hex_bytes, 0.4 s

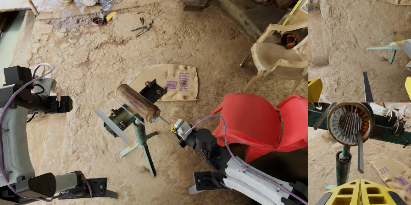R 83 741 313, -67 31 67, 65 -20 74, 0. L -396 591 342, -2 91 42, 100 0 7, 94. Camera 1583, -1 86 52, 100 1 0

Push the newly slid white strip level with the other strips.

80D7FC8417FD7FA7F0FFF800800800800800800000
